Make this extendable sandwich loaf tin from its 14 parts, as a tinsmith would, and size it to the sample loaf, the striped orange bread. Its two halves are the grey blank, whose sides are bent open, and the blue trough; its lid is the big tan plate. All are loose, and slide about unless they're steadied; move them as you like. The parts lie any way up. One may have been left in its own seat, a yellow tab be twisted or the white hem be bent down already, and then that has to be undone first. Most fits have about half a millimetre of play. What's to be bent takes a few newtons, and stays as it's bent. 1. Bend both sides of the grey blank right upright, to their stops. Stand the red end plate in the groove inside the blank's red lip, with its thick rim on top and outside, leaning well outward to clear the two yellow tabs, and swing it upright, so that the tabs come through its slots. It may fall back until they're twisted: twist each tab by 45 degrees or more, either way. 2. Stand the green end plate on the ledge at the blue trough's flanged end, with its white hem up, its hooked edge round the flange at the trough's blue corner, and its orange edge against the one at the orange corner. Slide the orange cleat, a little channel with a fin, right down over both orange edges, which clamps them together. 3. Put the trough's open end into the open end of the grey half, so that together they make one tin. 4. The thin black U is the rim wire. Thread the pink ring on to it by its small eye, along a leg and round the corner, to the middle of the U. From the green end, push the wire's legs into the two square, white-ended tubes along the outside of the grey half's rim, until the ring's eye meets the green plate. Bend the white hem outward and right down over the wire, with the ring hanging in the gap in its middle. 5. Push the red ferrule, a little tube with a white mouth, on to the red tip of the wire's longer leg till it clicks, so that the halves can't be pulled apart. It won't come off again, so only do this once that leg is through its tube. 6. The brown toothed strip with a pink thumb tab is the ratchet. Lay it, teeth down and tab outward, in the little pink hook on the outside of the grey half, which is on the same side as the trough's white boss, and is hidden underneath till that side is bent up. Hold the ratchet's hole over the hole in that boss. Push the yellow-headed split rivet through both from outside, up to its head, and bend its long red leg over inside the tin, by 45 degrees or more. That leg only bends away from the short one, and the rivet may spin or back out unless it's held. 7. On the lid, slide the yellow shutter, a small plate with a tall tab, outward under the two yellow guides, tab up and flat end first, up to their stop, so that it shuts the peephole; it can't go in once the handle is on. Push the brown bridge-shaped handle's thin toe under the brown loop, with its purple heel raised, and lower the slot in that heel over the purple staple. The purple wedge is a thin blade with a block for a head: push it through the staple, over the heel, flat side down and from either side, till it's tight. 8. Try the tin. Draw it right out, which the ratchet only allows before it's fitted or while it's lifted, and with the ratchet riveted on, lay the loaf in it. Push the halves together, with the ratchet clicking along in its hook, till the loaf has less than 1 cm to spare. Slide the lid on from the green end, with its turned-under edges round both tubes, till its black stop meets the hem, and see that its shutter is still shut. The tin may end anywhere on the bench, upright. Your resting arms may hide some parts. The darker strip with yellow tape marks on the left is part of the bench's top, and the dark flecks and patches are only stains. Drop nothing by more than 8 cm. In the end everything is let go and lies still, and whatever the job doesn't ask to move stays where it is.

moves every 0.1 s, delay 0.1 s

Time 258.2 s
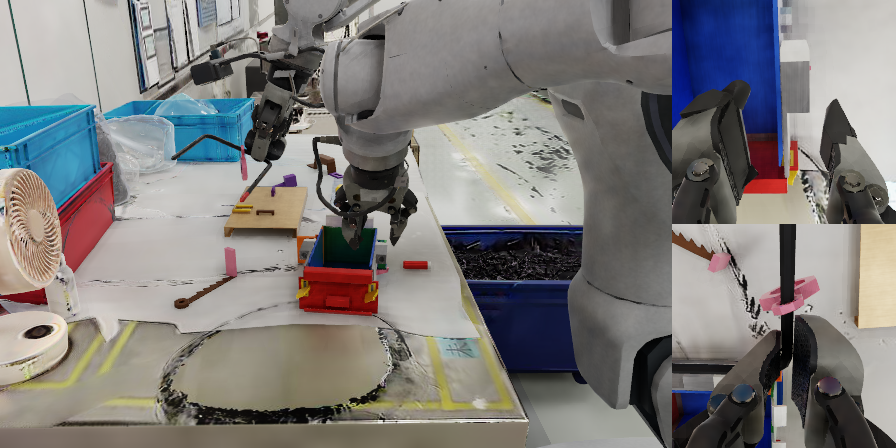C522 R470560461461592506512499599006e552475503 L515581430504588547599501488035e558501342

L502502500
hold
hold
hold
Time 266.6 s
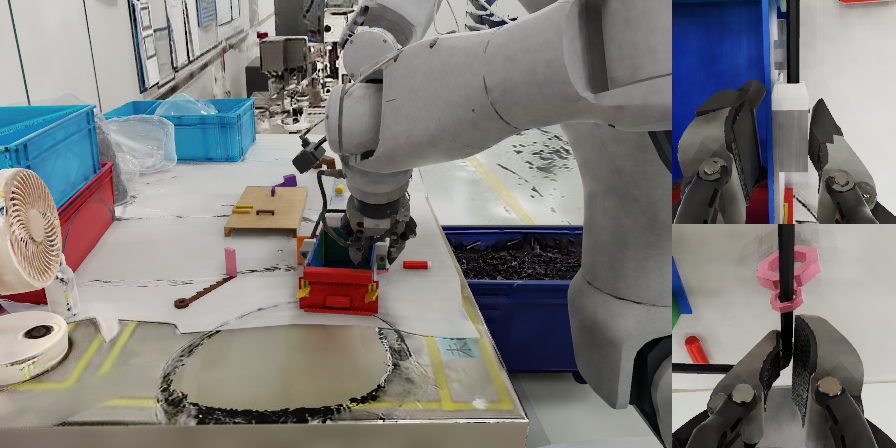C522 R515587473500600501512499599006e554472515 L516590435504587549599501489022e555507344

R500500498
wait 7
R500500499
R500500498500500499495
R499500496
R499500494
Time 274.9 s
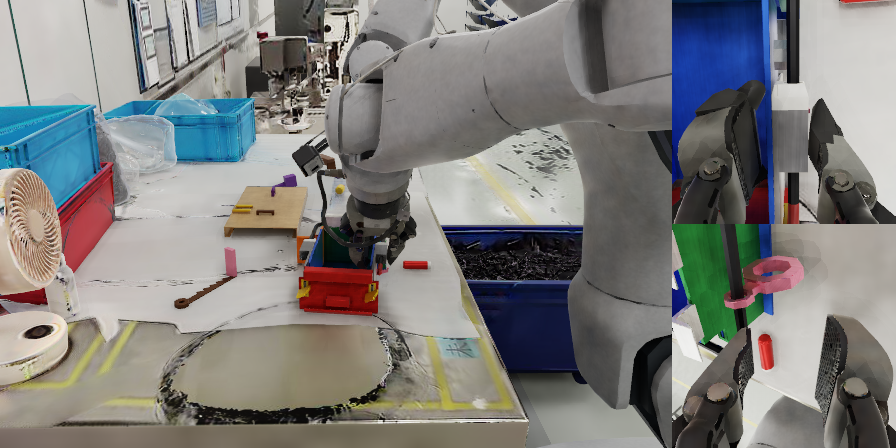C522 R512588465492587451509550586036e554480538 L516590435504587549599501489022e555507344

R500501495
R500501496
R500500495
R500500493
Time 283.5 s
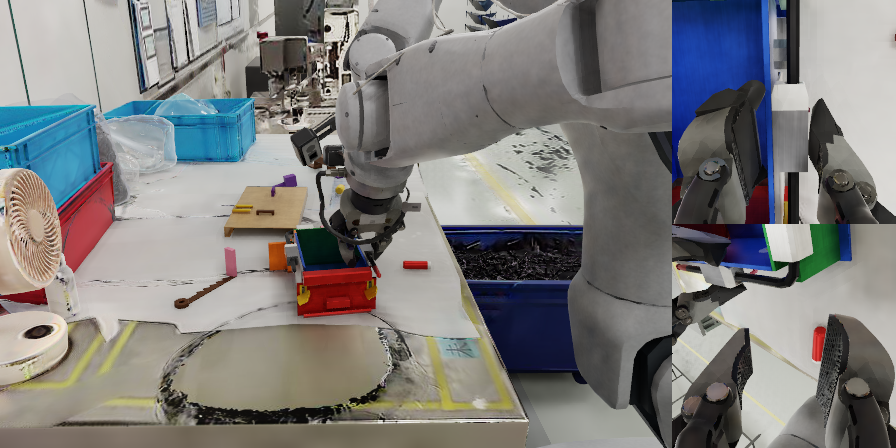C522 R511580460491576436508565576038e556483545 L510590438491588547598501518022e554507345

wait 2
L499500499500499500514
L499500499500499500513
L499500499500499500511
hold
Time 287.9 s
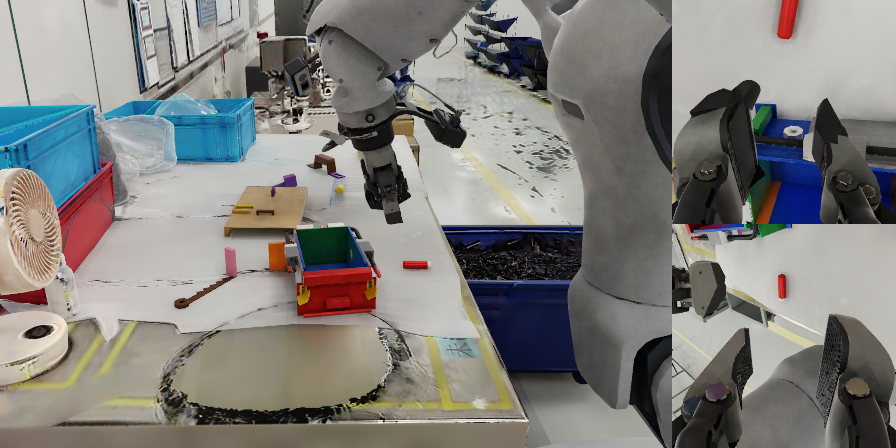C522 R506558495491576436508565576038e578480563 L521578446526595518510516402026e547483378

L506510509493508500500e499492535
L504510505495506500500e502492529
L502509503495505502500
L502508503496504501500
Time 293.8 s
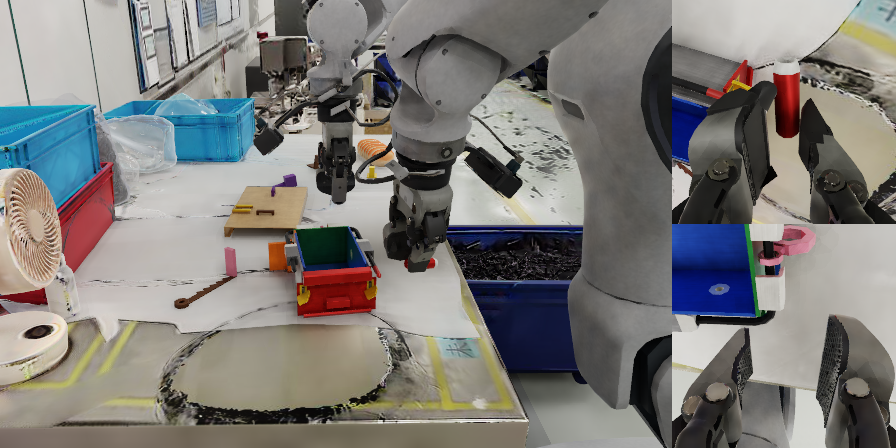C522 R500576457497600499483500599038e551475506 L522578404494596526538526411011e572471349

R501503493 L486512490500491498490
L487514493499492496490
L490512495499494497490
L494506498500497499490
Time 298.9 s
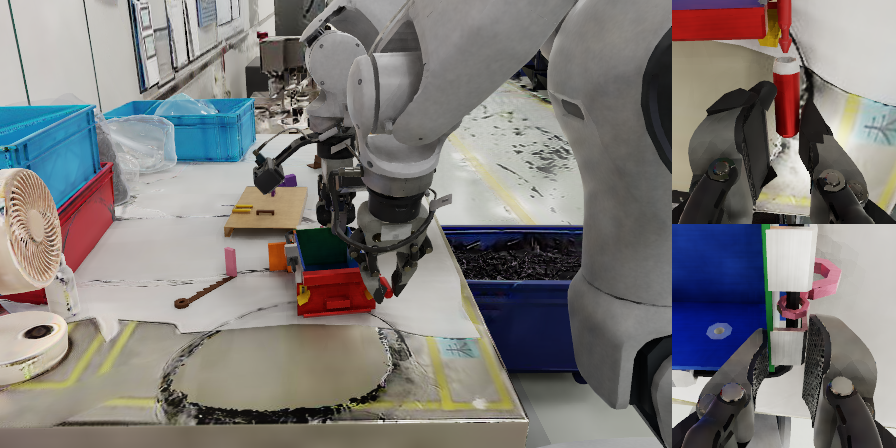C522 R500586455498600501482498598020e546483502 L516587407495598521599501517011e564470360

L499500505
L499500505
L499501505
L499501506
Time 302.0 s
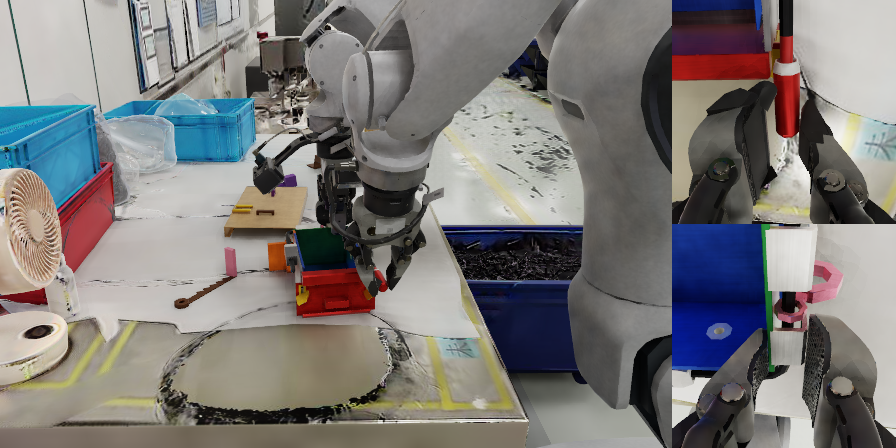C522 R500587455498600501482498598020e546483502 L515587410495598521599501516011e562471362

hold
R500501500500500500514 L501500498500500500514
R500501500500500500513 L501500498500500500513
R500501500500500500511 L501501499500500500511
L499499503
L499499503
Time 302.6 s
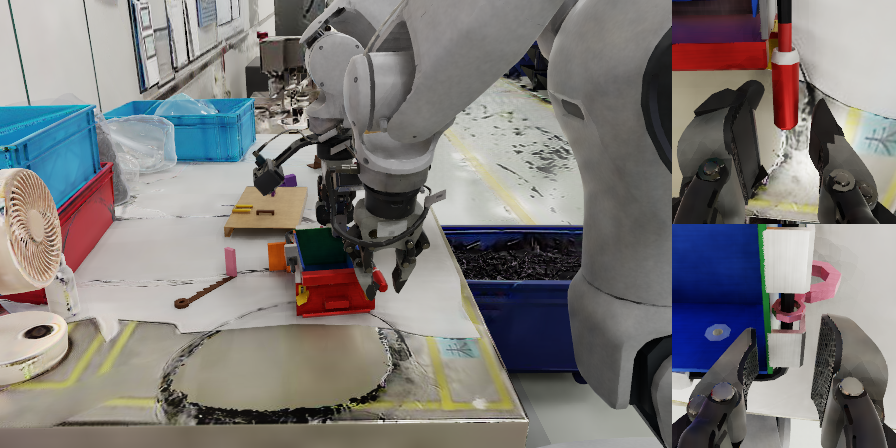C522 R500587455498600501482498598031e546483502 L515588409496598520599501516023e562471362

L499499502
hold
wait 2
R500494500 L500495499
R500488500 L500491498
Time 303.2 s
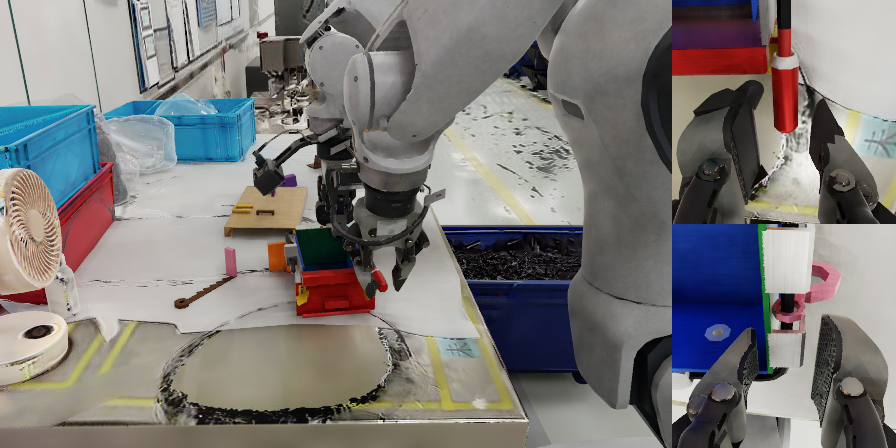C522 R500587455498600501482498598031e547482503 L515587410495598521599501516023e563470361

R499476503 L500479495
R497467506 L500470493499501500500
R490477517 L491479498497505500500
R485491528 L485493504496508499500e488504510
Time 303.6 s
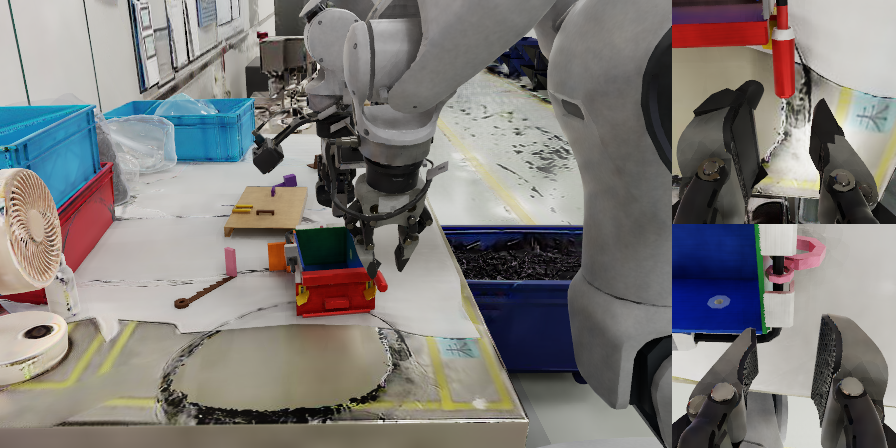C522 R499577458498600501481499598031e549479505 L514578408497598520599501513023e565468362

R484499536 L484500507495510498500e481509513
R484499533 L481502510493512498505
R484499530 L477503512490514500505
R489501508500501500515e495507507 L476504513490514502500
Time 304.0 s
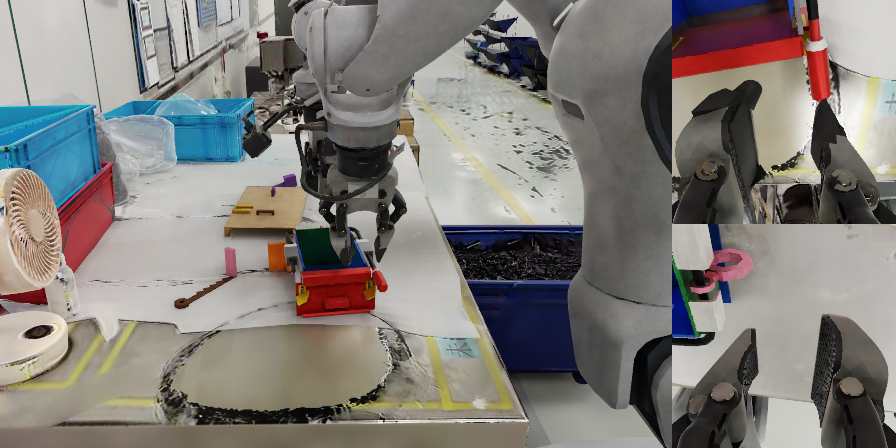C522 R493577471498600501481498598031e549478510 L507578412501600510600499496027e559470369

R495503488500501500515e493509496 L476504513490514503500
R502503475499499499526 L485503507494518503500e487514504
R504502477500499499518 L495501503498520501500e493514487
R504501481500500500511 L501501501501516500500
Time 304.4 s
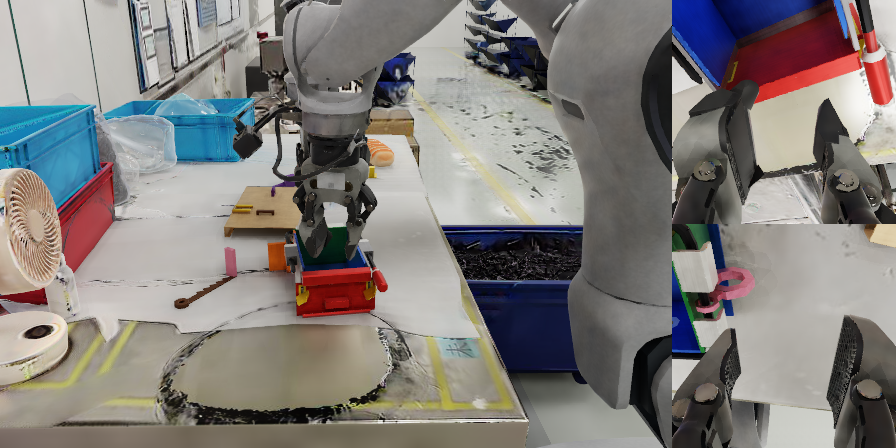C522 R491578465498600501482498598060e547481509 L501579414498600500596502471028e554474374

R504501485 L500500502501513500500
R503501488 L501501501501510500500
R502501490 L500501501501508500500
R502501491 L501500500500507500500
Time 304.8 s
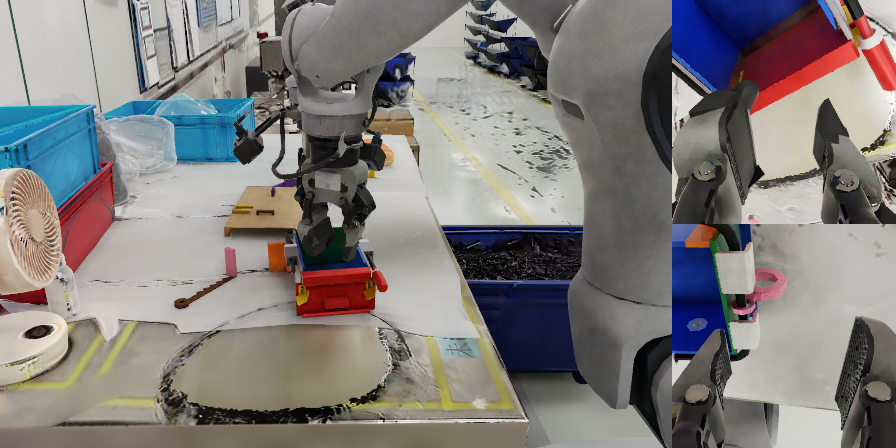C522 R492578460498600501482498598062e547482505 L500579415498600502590503456028e553477370

R502501492 L501500501500506500500e500498503
R501501492 L501500500500506500500e502493508
R501500493 L500500498499506500500
R502500493 L499500498499506500500
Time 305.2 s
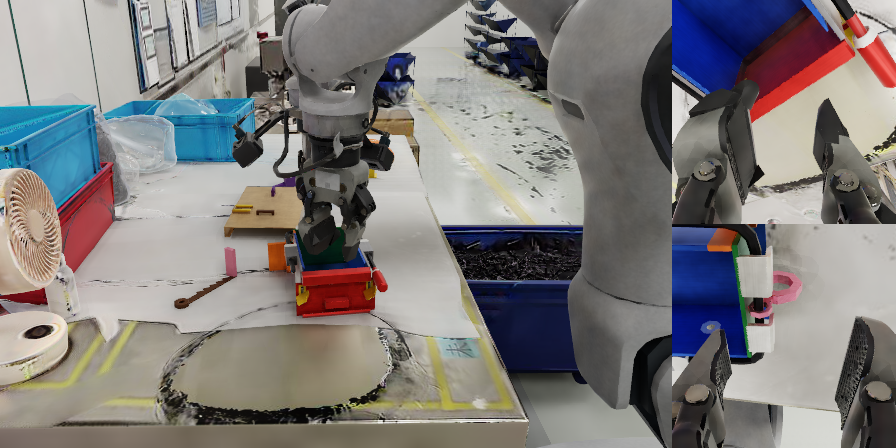C522 R492578458497600501482498598062e547482504 L500579415498600502585503448028e553477371

R502500495 L500501499500527500500
R502501497 L499500498500548501500
L501500497499561501500
L503500497499570501500
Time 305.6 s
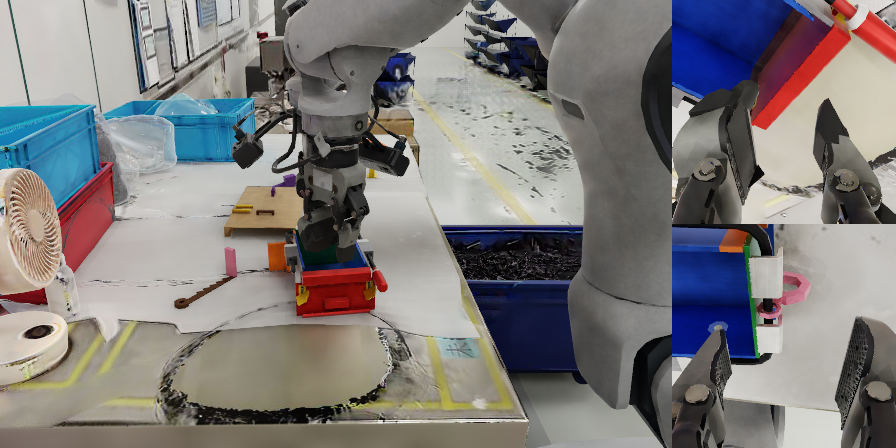C522 R493578457497600501482498598062e547482503 L499579416497600505561506421028e553476372

L506500494497555499500e503492509
L510501489495537497500e503492509
L506500490495515498500
L500500496
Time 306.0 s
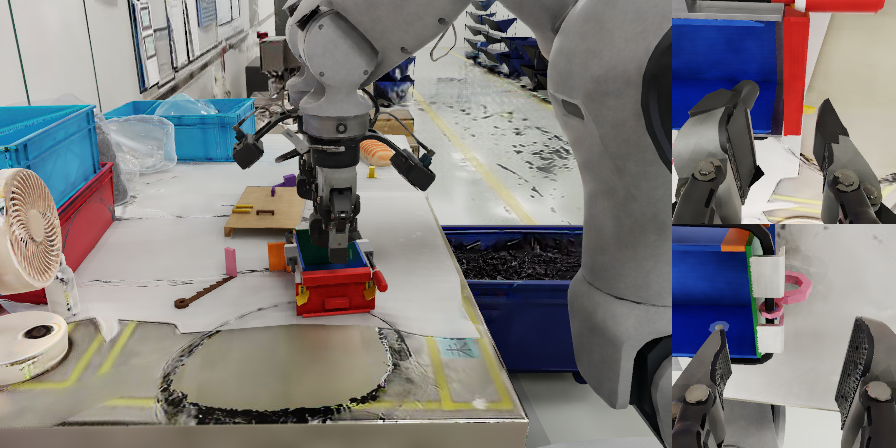C522 R493578457498600501482498598062e546482503 L500579415499600504518504402028e553475373

hold
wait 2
L500508499
L500515500
L501517500
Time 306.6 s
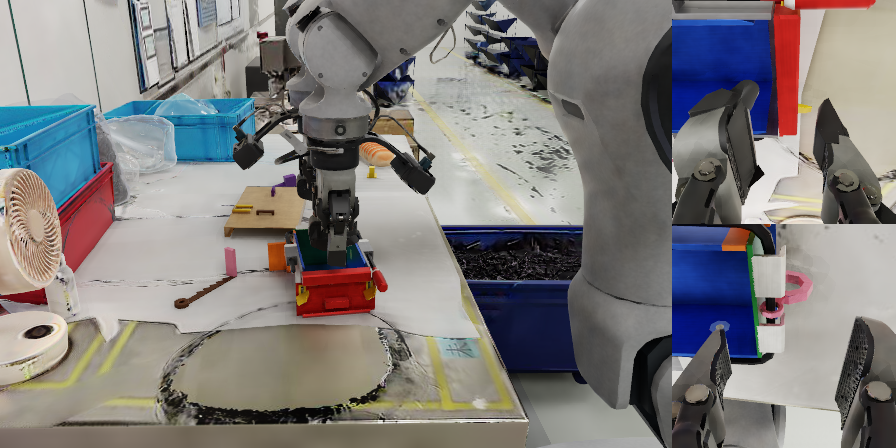C522 R493578457498600501482498598062e546482503 L499582415498600503517503402028e553476373

L501513501
L501510501
L500508501e497501507
L500508501e498500508
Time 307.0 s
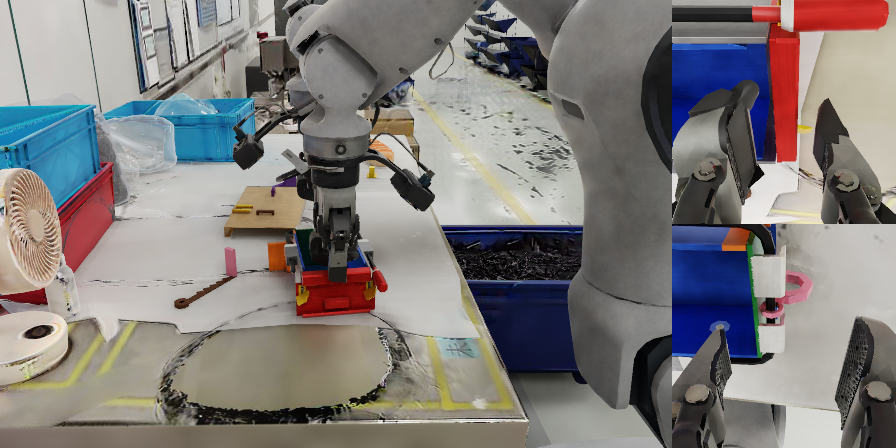C522 R493578457498600501482498598062e546482503 L500586415499600504517504402028e551478374

L499507499
L499506499
L500506500
L500505500
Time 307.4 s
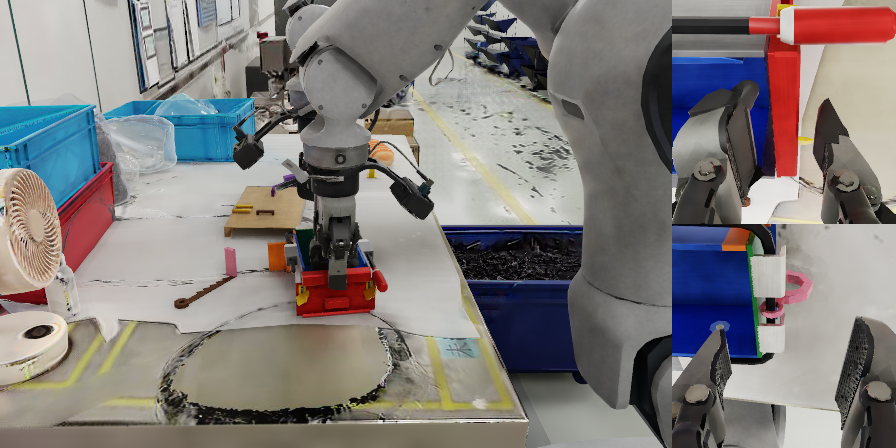C522 R493578457498600501482498598062e546482503 L499589415499600503517503402028e550478375

L500503501500500500472
L500502501500500500472
L500501500500500500484
L500501500500500500487
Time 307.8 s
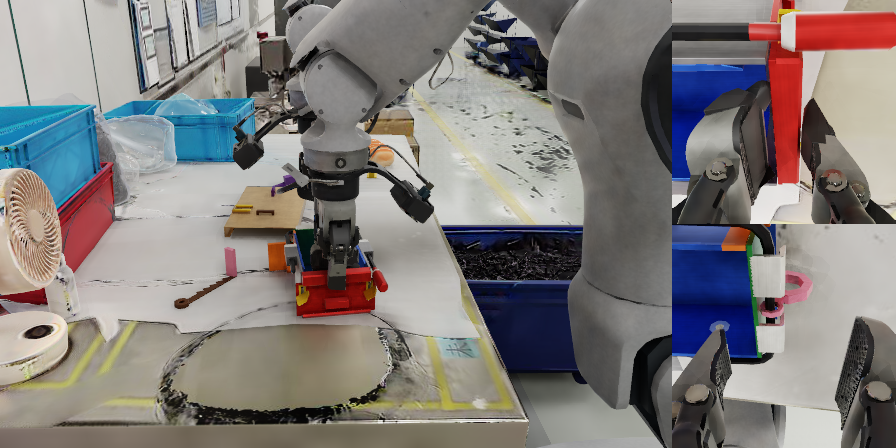C522 R493578457498600501482498598062e546483503 L499589415499600503517503401014e550479376

L500501500500500500487
L500501500500500500487
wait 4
R500510501
R500521501
R501527501
R501528502
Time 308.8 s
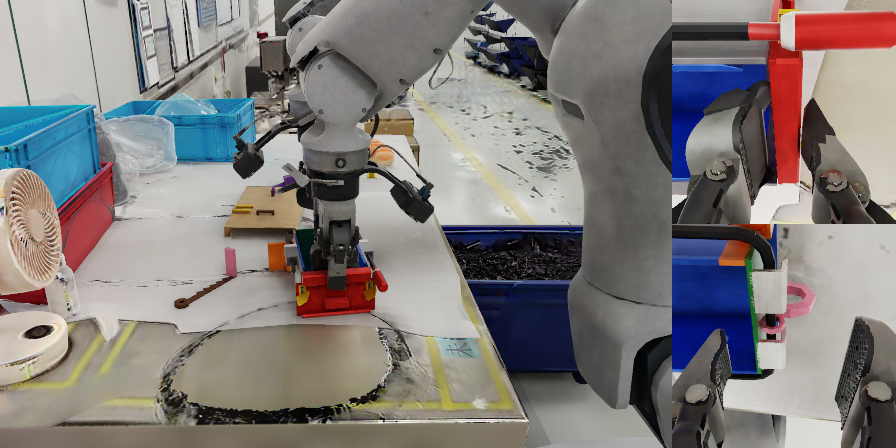C522 R493584456497600501482499598062e545485503 L499589415499600503517503401014e550479376

R500524505
R499520507
R497510512
R496504517
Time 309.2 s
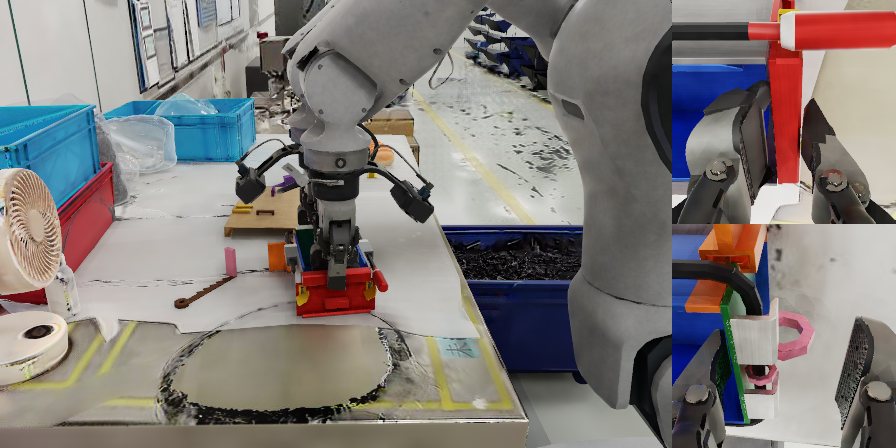C522 R493592458498600501482498598062e543489504 L499589415499600503517503401014e550479376

R495500520
R494500521
R494499520
R494499519
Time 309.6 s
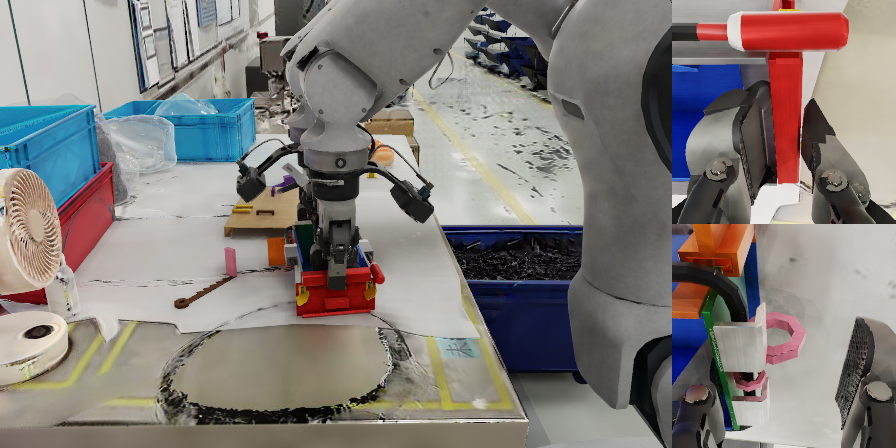C522 R492592464498600501481499598062e543488507 L499589415499600503517503401014e550479376

R495499514
R496500512
R497500511
R496499512
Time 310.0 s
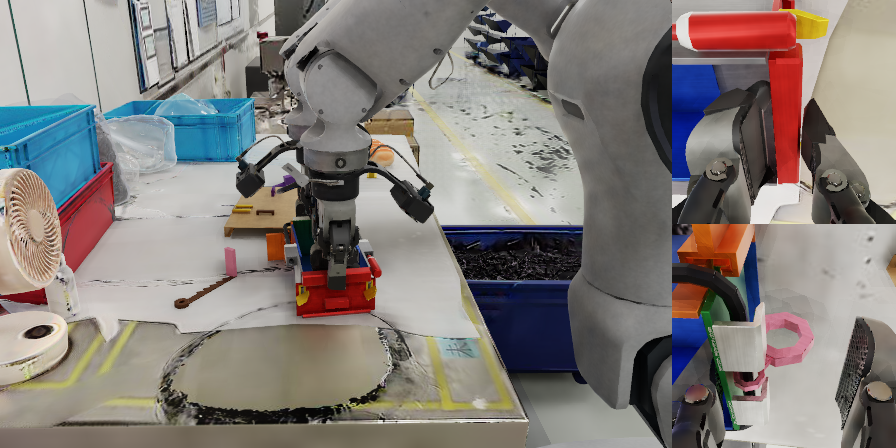C522 R491592468498600501482499598062e543488509 L499589415499600503517503401014e550479376

R496499511
R497499510
R497500510
R496500510e499502508
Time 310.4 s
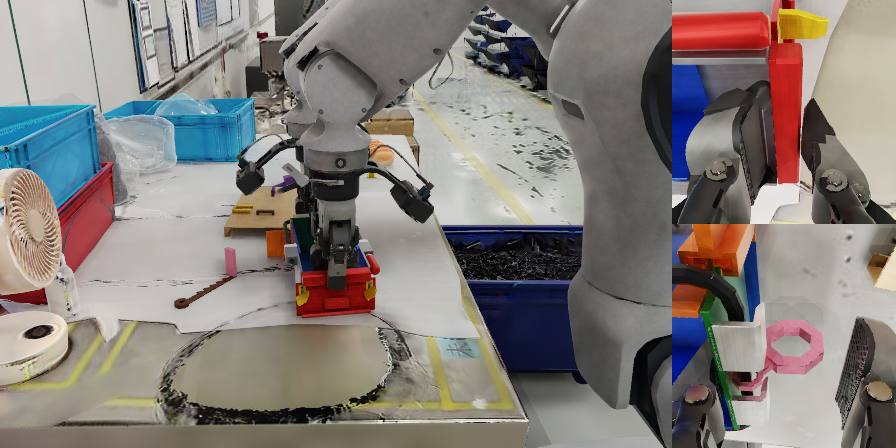C522 R491592470498600500481499598063e543488511 L499589415499600503517503401014e550479376

R496500509
R499500505
R499500504
R498499504
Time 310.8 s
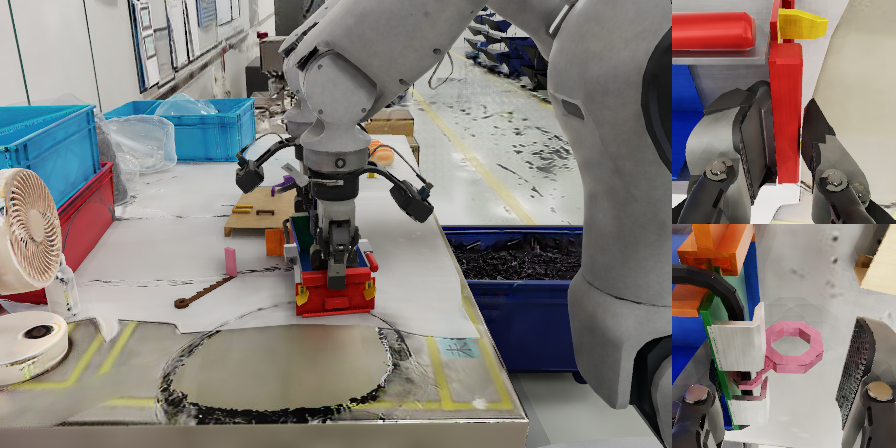C522 R491592472498600501482499598063e543488512 L499589415499600503517503401014e550479376

R498499504
R498500504
R498500503
R498500503
R499499499
R500499494
R500495492
R501490491
R501480495
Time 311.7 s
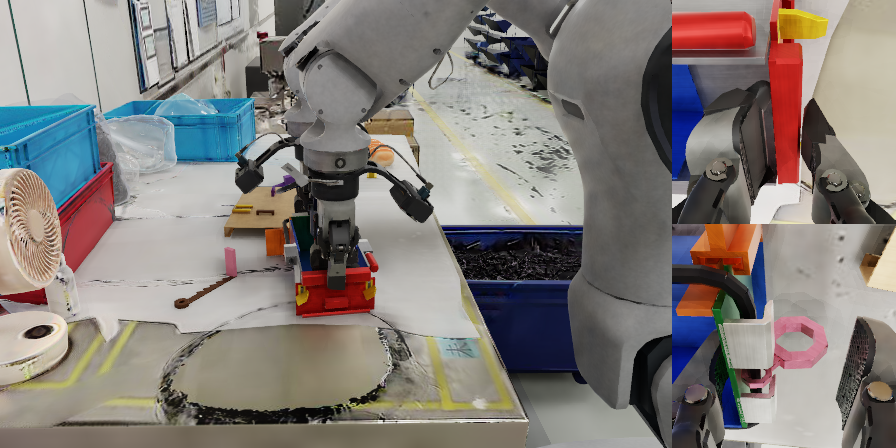C522 R491591470498600502482498598063e543487511 L499589415499600503517503401014e550479376

R499471497
R499468498
R499468499
R499480499
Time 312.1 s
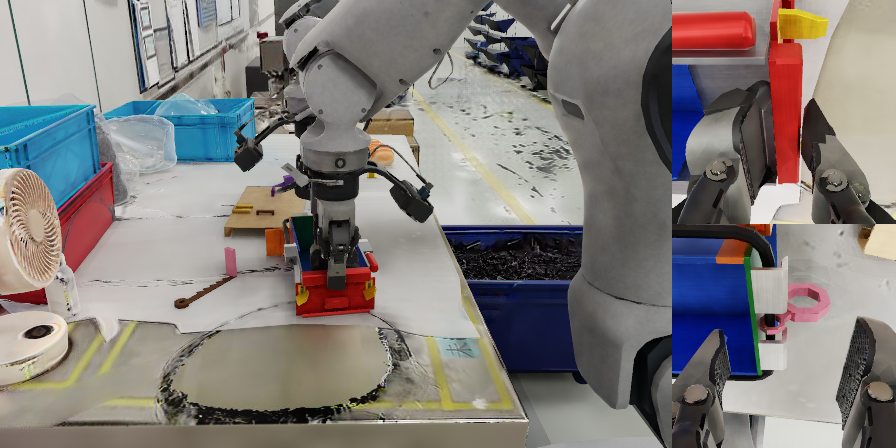C522 R491580469498600502482498598063e546483511 L499589415499600503517503401014e550479376

R498492499
hold
hold
R498489510 L500500499500500500514
R496478521 L500500499500500500513
